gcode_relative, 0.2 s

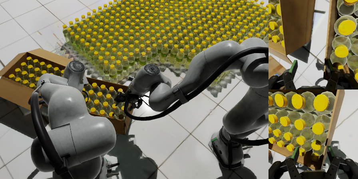R 245 179 191, 4 40 -92, -31 -87 -39, 80. L 361 499 202, 18 39 -90, -38 -82 -43, 80. Camera -321 247 1191, 55 -12 -82, -19 -98 2

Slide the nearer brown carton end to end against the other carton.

T1 G91 G1 X0.6 Y3.2 Z-0.3 A0.1 B0.2 C0.1 S79.5
T2 G91 G1 X3.2 Y3.3 Z0.3 A-0.3 B0.0 C-0.4 S79.9
